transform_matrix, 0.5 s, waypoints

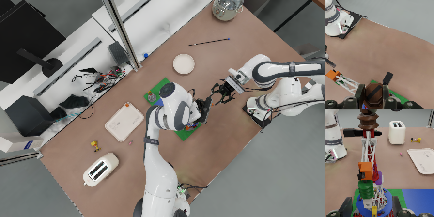R 316 -148 336, 1 87 -49, 100 0 2, 57. L 309 0 439, -55 -31 -78, -49 87 -1, 25. Camera 409 205 1181, 10 -9 -99, -68 -74 0
right matrix: -0.016 1.000 0.014 0.316 0.488 -0.004 0.873 -0.148 0.873 0.021 -0.488 0.336; gripper: 0.057
left matrix: -0.681 -0.486 -0.548 0.309 -0.373 0.874 -0.312 0.000 0.631 -0.008 -0.776 0.439; gripper: 0.025

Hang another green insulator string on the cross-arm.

right matrix: -0.009 1.000 0.003 0.305 0.483 0.002 0.876 -0.178 0.876 0.009 -0.483 0.361
left matrix: -0.686 -0.463 -0.561 0.310 -0.355 0.886 -0.298 0.002 0.636 -0.005 -0.772 0.439; gripper: 0.000
